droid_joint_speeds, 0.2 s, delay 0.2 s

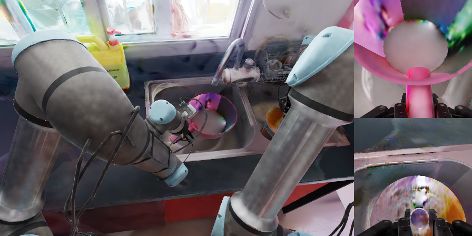R joints 60 -55 93 -105 -102 -27, 514 -505 153, -42 0 -91, 0 100 0, 32. L joints 39 -51 122 -186 -91 -177, 474 -80 81, 24 -33 -91, -81 -59 0, 37. Camera -7 0 954, 54 -4 -84, -2 -100 3

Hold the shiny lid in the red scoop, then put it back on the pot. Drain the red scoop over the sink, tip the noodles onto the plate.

[-0.01, 0.01, 0.02, -0.03, 0.00, -0.01, 1.00, 0.00, 0.04, -0.01, -0.03, 0.00, 0.00, 1.00]
